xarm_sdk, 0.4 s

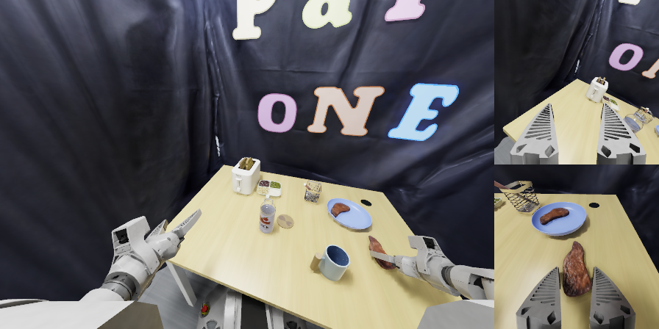R 210 -559 24, 62 -12 -77, -21 -98 -2, 81. L 220 251 250, 94 -3 -34, 9 -94 32, 119. Base. Camera -119 25 660, 87 0 -50, 0 -100 0
right.set_servo_cartesian([210.4, -559.2, 23.8, -178.4, -39.3, -13.4])
right.set_gripper_position(573)
left.set_servo_cartesian([220.0, 250.8, 250.3, 136.7, -62.0, 45.3])
left.set_gripper_position(844)
base.move(0.0, 0.0, 0.0)

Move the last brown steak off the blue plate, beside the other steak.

right.set_servo_cartesian([210.6, -562.3, 47.1, -178.7, -39.4, -13.4])
right.set_gripper_position(577)
left.set_servo_cartesian([219.9, 250.7, 250.5, 136.8, -61.9, 45.2])
base.move(-0.2, -0.2, 0.0)
